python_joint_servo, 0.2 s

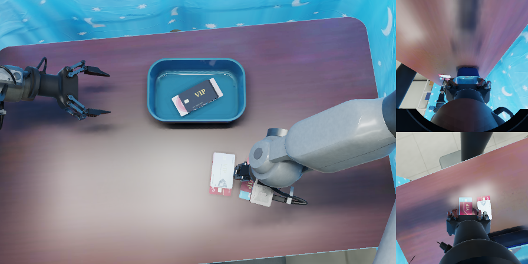R joints 37 63 -121 116 -2 -15 -35, 279 -142 18, -1 0 -100, 30 96 0, 68. L joints 6 -36 47 -65 142 14 -67, 493 193 123, 0 -79 -62, 100 0 0, 88. Camera 152 7 1222, 21 -1 -98, -7 -100 0
right.servo_j([0.648, 1.095, -2.118, 2.025, -0.037, -0.264, -0.604])
right.gripper.move(0.068)
left.servo_j([0.112, -0.632, 0.823, -1.127, 2.470, 0.242, -1.162])
left.gripper.move(0.088)

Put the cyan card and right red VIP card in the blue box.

right.servo_j([0.637, 1.099, -2.117, 2.015, -0.039, -0.268, -0.599])
right.gripper.move(0.069)
left.gripper.move(0.089)
